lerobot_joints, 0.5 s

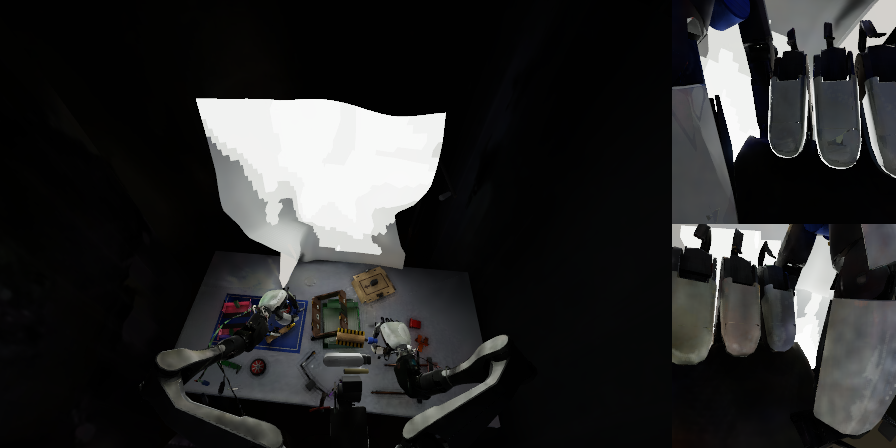R joints -62 -50 24 46 77 -80, 321 -134 114, 22 82 -53, -97 16 -16, 16, tips 44 93 67, 46 51 73, 26 76 6, 41 75 -7, 54 72 -21. L joints 47 -45 52 -30 -37 47, 431 151 127, 2 -95 -33, 100 2 0, 22, tips 46 -94 67, 45 -46 69, 25 -71 7, 30 -78 -18, 50 -69 -22. Camera -42 23 1209, 64 -3 -77, -3 -100 1
{"right_j1.pos": -62.1, "right_j2.pos": -49.9, "right_j3.pos": 24.1, "right_j4.pos": 45.6, "right_j5.pos": 77.4, "right_j6.pos": -79.5, "right_grip.pos": 17, "right_thumb_x.pos": 44.1, "right_thumb_y.pos": 92.8, "right_thumb_z.pos": 67.3, "right_index_x.pos": 46.4, "right_index_y.pos": 50.6, "right_index_z.pos": 73.4, "right_middle_x.pos": 26.0, "right_middle_y.pos": 75.7, "right_middle_z.pos": 6.5, "right_ring_x.pos": 40.7, "right_ring_y.pos": 74.6, "right_ring_z.pos": -7.5, "right_little_x.pos": 54.3, "right_little_y.pos": 72.2, "right_little_z.pos": -21.3, "left_j1.pos": 47.2, "left_j2.pos": -45.2, "left_j3.pos": 52.5, "left_j4.pos": -30.4, "left_j5.pos": -36.5, "left_j6.pos": 47.0, "left_grip.pos": 23, "left_thumb_x.pos": 45.5, "left_thumb_y.pos": -93.8, "left_thumb_z.pos": 66.6, "left_index_x.pos": 44.6, "left_index_y.pos": -45.8, "left_index_z.pos": 69.2, "left_middle_x.pos": 25.4, "left_middle_y.pos": -71.1, "left_middle_z.pos": 6.6, "left_ring_x.pos": 30.0, "left_ring_y.pos": -77.8, "left_ring_z.pos": -17.6, "left_little_x.pos": 50.4, "left_little_y.pos": -68.9, "left_little_z.pos": -21.7}

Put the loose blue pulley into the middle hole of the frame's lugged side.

{"right_j1.pos": -63.4, "right_j2.pos": -49.1, "right_j3.pos": 23.7, "right_j4.pos": 54.0, "right_j5.pos": 63.2, "right_j6.pos": -78.4, "right_grip.pos": 0, "right_thumb_x.pos": 44.1, "right_thumb_y.pos": 92.9, "right_thumb_z.pos": 67.3, "right_index_x.pos": 46.4, "right_index_y.pos": 50.5, "right_index_z.pos": 73.5, "right_middle_x.pos": 26.0, "right_middle_y.pos": 75.7, "right_middle_z.pos": 6.5, "right_ring_x.pos": 40.7, "right_ring_y.pos": 74.6, "right_ring_z.pos": -7.5, "right_little_x.pos": 54.3, "right_little_y.pos": 72.2, "right_little_z.pos": -21.3, "left_j1.pos": 47.2, "left_j2.pos": -45.2, "left_j3.pos": 52.5, "left_j4.pos": -30.4, "left_j5.pos": -36.5, "left_j6.pos": 47.0, "left_grip.pos": 0, "left_thumb_x.pos": 45.6, "left_thumb_y.pos": -93.9, "left_thumb_z.pos": 66.6, "left_index_x.pos": 44.6, "left_index_y.pos": -45.7, "left_index_z.pos": 69.2, "left_middle_x.pos": 25.4, "left_middle_y.pos": -71.1, "left_middle_z.pos": 6.6, "left_ring_x.pos": 30.0, "left_ring_y.pos": -77.8, "left_ring_z.pos": -17.6, "left_little_x.pos": 50.4, "left_little_y.pos": -68.9, "left_little_z.pos": -21.7}
